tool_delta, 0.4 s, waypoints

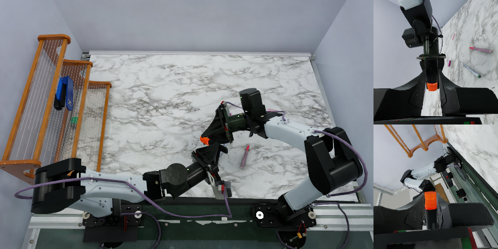R 60 767 379, -96 22 -16, 26 90 -34, 26. L 93 737 327, 83 3 56, 23 89 -39, 25. Camera 951, 0 87 49, 100 0 0

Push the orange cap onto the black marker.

R457496477504477500474 L476500491498492499475
